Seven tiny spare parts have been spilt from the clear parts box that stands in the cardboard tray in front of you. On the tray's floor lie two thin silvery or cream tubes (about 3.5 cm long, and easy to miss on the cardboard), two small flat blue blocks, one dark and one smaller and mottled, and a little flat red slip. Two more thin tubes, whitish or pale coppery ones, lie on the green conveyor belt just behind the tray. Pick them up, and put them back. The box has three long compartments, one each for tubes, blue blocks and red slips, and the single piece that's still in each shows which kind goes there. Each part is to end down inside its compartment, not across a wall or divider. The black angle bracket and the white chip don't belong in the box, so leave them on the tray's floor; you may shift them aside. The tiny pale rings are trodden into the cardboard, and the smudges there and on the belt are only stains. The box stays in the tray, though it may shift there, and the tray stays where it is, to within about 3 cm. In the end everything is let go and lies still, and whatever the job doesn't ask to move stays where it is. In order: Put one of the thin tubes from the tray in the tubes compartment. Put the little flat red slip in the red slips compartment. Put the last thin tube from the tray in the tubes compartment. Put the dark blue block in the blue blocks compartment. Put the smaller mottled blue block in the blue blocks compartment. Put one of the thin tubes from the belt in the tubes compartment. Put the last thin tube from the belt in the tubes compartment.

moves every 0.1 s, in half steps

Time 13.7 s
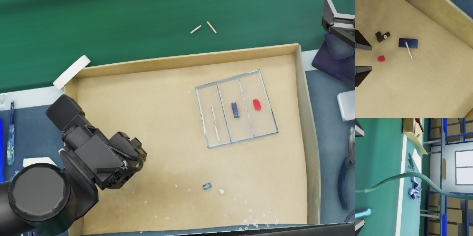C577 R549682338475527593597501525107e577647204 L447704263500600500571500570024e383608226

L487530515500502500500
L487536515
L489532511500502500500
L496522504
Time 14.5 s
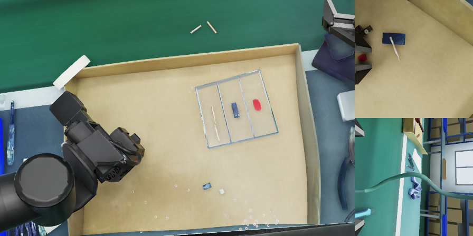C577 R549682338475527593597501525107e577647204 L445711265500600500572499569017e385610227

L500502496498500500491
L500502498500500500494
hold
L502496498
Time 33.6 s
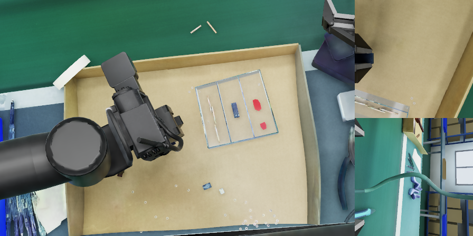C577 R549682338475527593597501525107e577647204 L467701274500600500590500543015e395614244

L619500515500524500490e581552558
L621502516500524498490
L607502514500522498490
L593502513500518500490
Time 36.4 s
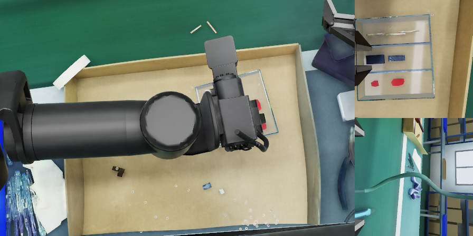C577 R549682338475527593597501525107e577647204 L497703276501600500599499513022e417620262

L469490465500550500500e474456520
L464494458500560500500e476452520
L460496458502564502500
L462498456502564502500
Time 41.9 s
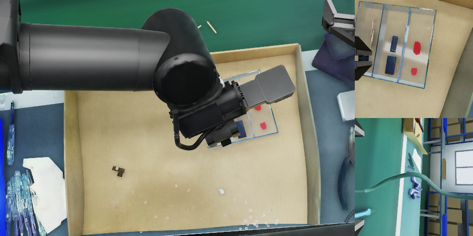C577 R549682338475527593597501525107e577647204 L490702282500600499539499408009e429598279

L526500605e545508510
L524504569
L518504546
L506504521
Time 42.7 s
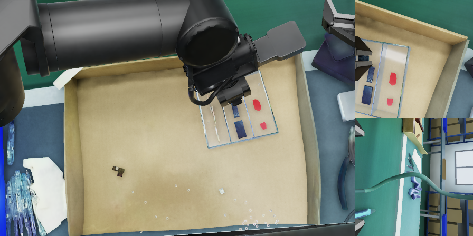C577 R549682338475527593597501525107e577647204 L494702296500600499540499408009e436599280

L500528500
L498536496
L498536496
L498522496500502500514e501526490
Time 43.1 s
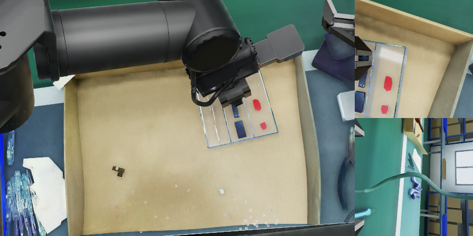C577 R549682338475527593597501525107e577647204 L494708297500600500539500408010e438602280

L499510494500502500507e497522492
L503504494
L502502496
hold
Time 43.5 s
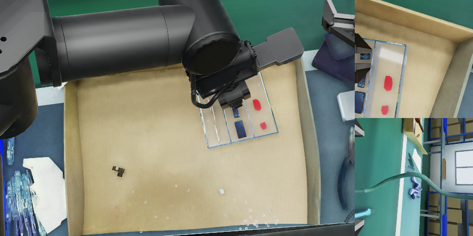C577 R549682338475527593597501525107e577647204 L494709296500600500539500408016e437603279

hold
L500480498
L500458500
L490436523502496500500
L478426542502494500500
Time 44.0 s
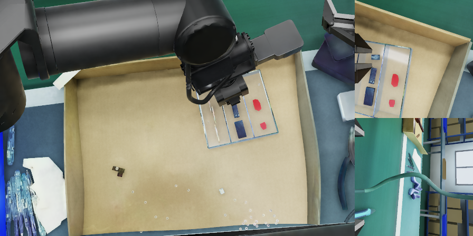C577 R549682338475527593597501525107e577647204 L492700297500600499540499409015e435600280

L456444580502488500500
L440466605502484500500e480472504
L425492615502480502500e490486501
L429508610502480500500
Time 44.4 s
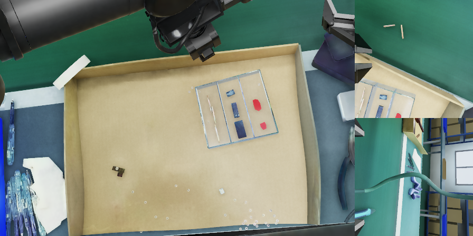C577 R549682338475527593597501525107e577647204 L480695317501600499550499414015e432595281

L439536593502484500500
L449560571502488502500
L469562533500492504500
L485552509
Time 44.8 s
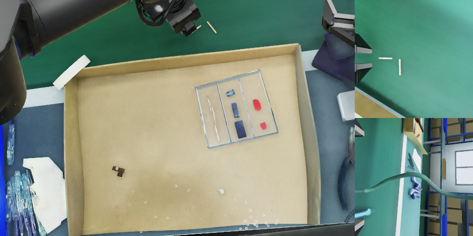C577 R549682338475527593597501525107e577647204 L472703330500600500557500418015e437598281

L498528500
L498510498e498514496
Le494508495
hold
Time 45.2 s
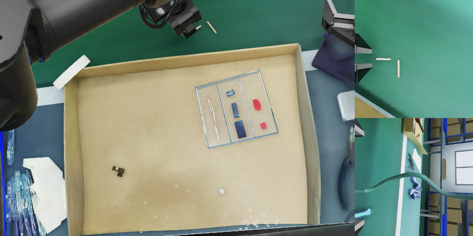C577 R549682338475527593597501525107e577647204 L472707330499600500557500418015e439601280

hold
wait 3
L506516505
L511530509
L512536505500502500500
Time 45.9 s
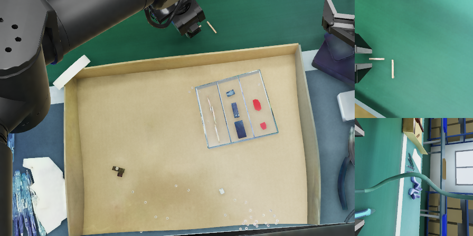C577 R549682338475527593597501525107e577647204 L474710331500600500557500418015e442603280

L508536503
L502526500
L500514498
L498506502500500500494
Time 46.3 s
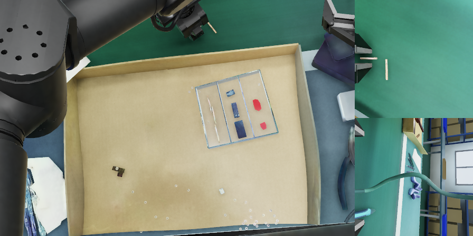C577 R549682338475527593597501525107e577647204 L474715331500600500556500417014e446606279

L500504500500500500494
L500502500500500500488e499514494
L500502500500500500491e497514494
L506502497
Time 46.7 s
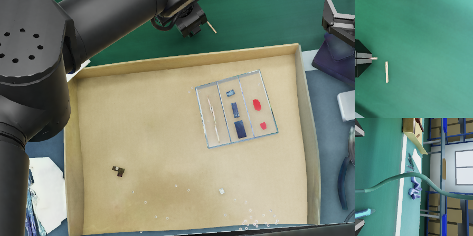C577 R549682338475527593597501525107e577647204 L474715332500600500556500417002e446607278

L506502497
L504496496
L502490496
L500476500
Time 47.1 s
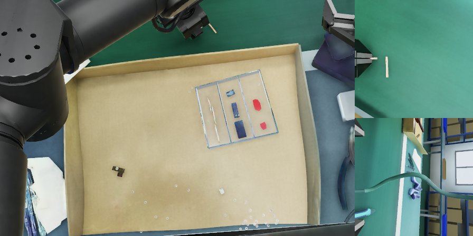C577 R549682338475527593597501525107e577647204 L475714330500600499556499417002e445607278

L497464506
L499462508
L499464508
L499478508
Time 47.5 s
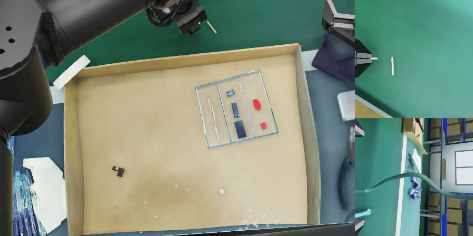C577 R549682338475527593597501525107e577647204 L474708331500600499556499417002e441604279

L499490508e494506497
L500496504e496510496
hold
hold
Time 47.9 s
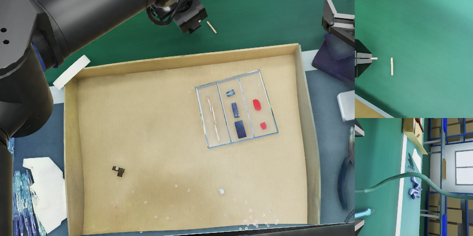C577 R549682338475527593597501525107e577647204 L475707331500600499556499417002e441604279

L498498504
L498498504
hold
hold
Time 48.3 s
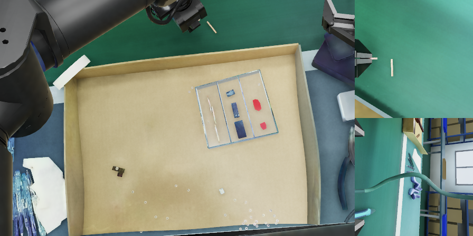C577 R549682338475527593597501525107e577647204 L475707331500600500556500417002e440604279

hold
hold
L501476492500494500500
L503450486500490500500
L515438467500468498500
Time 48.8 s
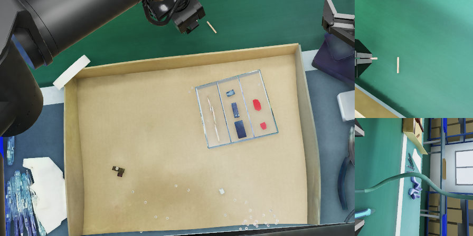C577 R549682338475527593597501525107e577647204 L474701329499600500563501422002e437604278

L521442448502448498500
L527462428498438496500
L528474416499430494500e439574442
L525482406496420496500e421578424
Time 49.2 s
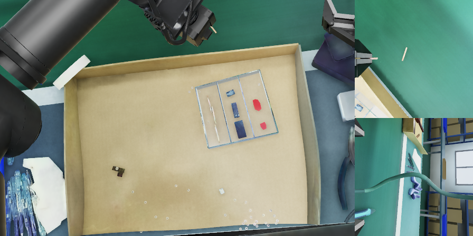C577 R549682338475527593597501525107e577647204 L479695320501600503584500445002e429613272

L514486395494410499500e410580409
L509496382490404503500e413578397
L506506374488408503500e425570396
L513522387490428499500e450556413
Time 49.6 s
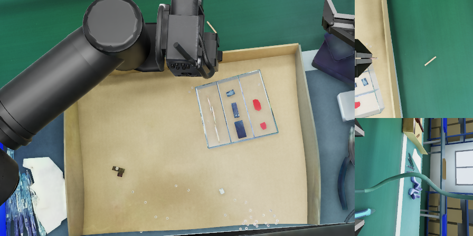C577 R549682338475527593597501525107e577647204 L482695303500600501600500500002e417624257

L520530412494444497500
L513536447498468500500
L509538471498486498500
L503522488e496496504
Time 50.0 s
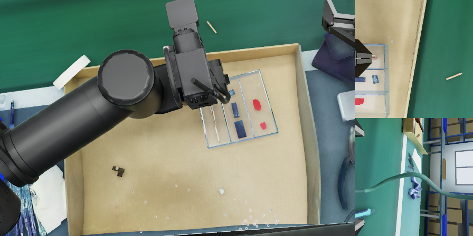C577 R549682338475527593597501525107e577647204 L484702293501600500597499522002e415631248

L501508494e495490510
hold
hold
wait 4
L502510498
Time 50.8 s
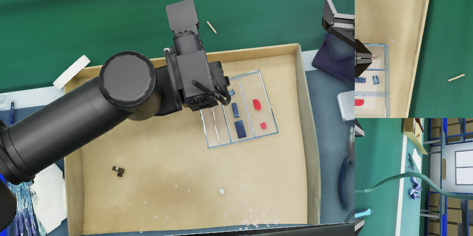C577 R549682338475527593597501525107e577647204 L484703293501600500597499523001e414630249

L502522498
L500528498
L500526496e503494510
L500516498500500502514e499488514
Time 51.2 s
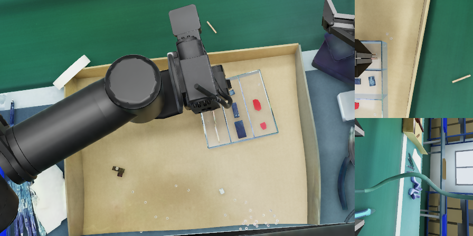C577 R549682338475527593597501525107e577647204 L484707293501600500597499523003e415630250

L496506502500500502509
L498502502500500500505
hold
hold
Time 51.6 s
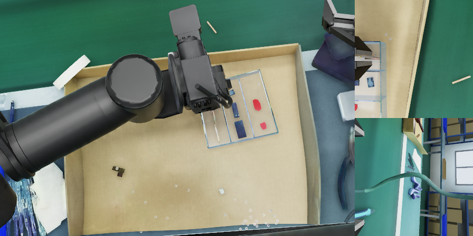C577 R549682338475527593597501525107e577647204 L484708293500600500597500523009e415628251

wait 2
L500484500
L500468500
L504444522502492500500
L506428543502486500500
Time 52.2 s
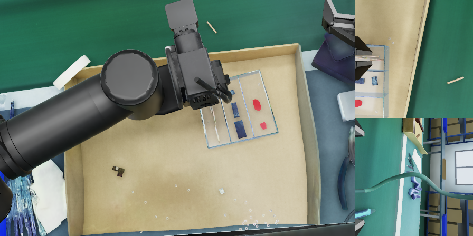C577 R549682338475527593597501525107e577647204 L484700295499600499597501526009e415627253

L512442584502476498506e517468550
L515464616502466498506e540466564
L508486631502462502506
L510502626502462500500
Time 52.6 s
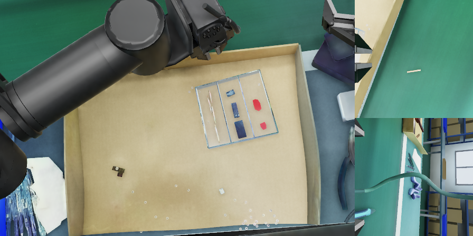C577 R549682338475527593597501525107e577647204 L486695317500600500588500548015e423622263

L509534595502470500500
L506560563500480500500
L502562526498490500500e543498516
L497546508e525496510
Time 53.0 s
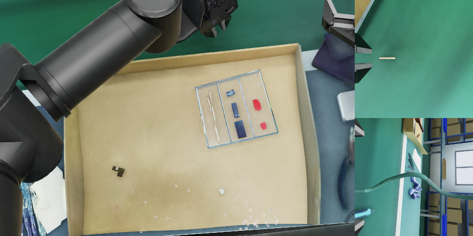C577 R549682338475527593597501525107e577647204 L487705328501600500581499559016e434622268

L496522502
L500506498
L504500498
L504500498
L504500498
L504500498
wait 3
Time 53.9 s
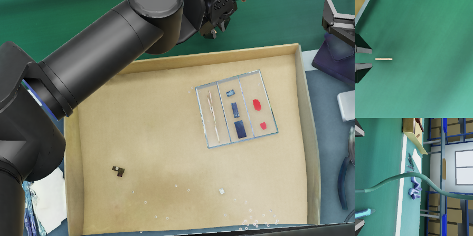C577 R549682338475527593597501525107e577647204 L487707328500600500581500559016e435622268

hold
L495516510
L490530517
L484534517
L487532515
